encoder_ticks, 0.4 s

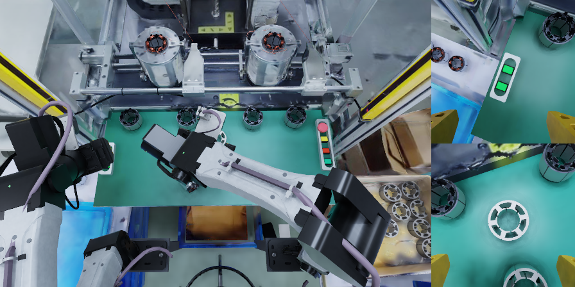R joints 57 102 72 -49 35 74, 271 22 320, 56 -17 -81, -33 -94 -3, 85. L joints 17 53 46 -52 -2 -3, 224 308 371, 47 19 -86, 35 -93 -1, 73. Camera 45 -3 944, 34 1 -94, -1 -100 -1
2699,3210,2867,1490,2442,2887,85,2239,2656,2568,1459,2022,2017,73

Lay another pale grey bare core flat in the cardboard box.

2689,3232,2852,1515,2456,2886,86,2297,2671,2590,1441,2064,2071,74
